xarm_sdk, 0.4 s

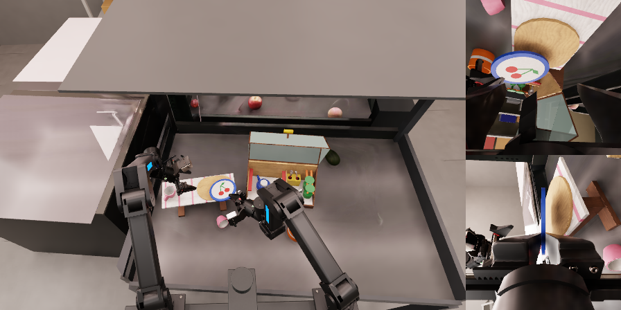R 427 44 181, 65 71 -29, -20 -21 -96, 6. L 481 211 236, 15 -70 -70, 94 31 -11, 83. Camera -84 30 1219, 57 0 -82, -3 -100 -2
right.set_servo_cartesian([426.6, 44.5, 181.4, -106.6, 0.2, -42.4])
right.set_gripper_position(60)
left.set_servo_cartesian([481.0, 211.1, 235.8, -170.9, 44.7, 114.7])
left.set_gripper_position(844)

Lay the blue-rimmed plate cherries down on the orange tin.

right.set_servo_cartesian([410.1, 34.4, 205.4, -113.4, 12.3, -47.9])
right.set_gripper_position(0)
left.set_servo_cartesian([480.3, 209.2, 234.7, -171.0, 44.4, 114.4])
left.set_gripper_position(850)
